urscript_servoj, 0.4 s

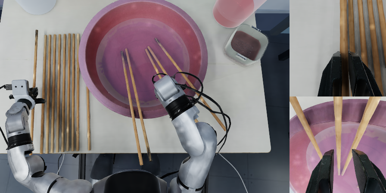R joints -139 -33 127 32 -51 -85 6, 320 -147 177, 20 -33 -92, -51 77 -39, 23. L joints -37 66 -14 36 -52 41 -18, 358 385 48, 71 6 -70, 6 -100 -2, 8. Camera 155 4 859, 21 -7 -97, -1 -100 7
servoj([-2.4180, -0.5838, 2.2232, 0.5602, -0.8941, -1.4770, 0.1098]) # right
rq_move(183) # right
servoj([-0.6467, 1.1492, -0.2397, 0.6237, -0.9015, 0.7167, -0.3091]) # left
rq_move(229) # left

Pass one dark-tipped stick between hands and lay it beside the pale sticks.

servoj([-2.3846, -0.5998, 2.2301, 0.5347, -0.9161, -1.4337, 0.1175]) # right
rq_move(185) # right
servoj([-0.6396, 1.1264, -0.2492, 0.6455, -0.8819, 0.6798, -0.3112]) # left
rq_move(255) # left
